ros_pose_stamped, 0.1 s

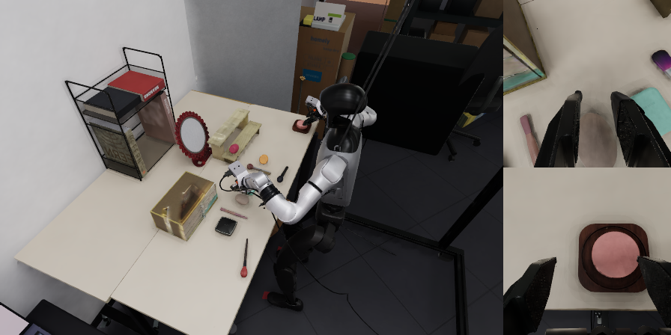R 192 -385 71, 67 2 -74, 0 -100 -3, 71. L 343 148 66, 62 -32 -72, -45 -89 1, 26. Camera -14 859 974, 26 -65 -71, -93 -37 0
right_pose: {position: {x: 0.1920, y: -0.3849, z: 0.0711}, orientation: {x: -0.933, y: 0.006, z: -0.359, w: 0.012}}
right_gripper: {position: 0.0715}
left_pose: {position: {x: 0.3435, y: 0.1482, z: 0.0657}, orientation: {x: 0.902, y: -0.212, z: 0.365, w: 0.091}}
left_gripper: {position: 0.0257}

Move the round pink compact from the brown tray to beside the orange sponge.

right_pose: {position: {x: 0.1880, y: -0.4011, z: 0.0710}, orientation: {x: -0.933, y: 0.015, z: -0.360, w: -0.001}}
right_gripper: {position: 0.0716}
left_pose: {position: {x: 0.3436, y: 0.1482, z: 0.0660}, orientation: {x: 0.902, y: -0.211, z: 0.365, w: 0.091}}
left_gripper: {position: 0.0262}
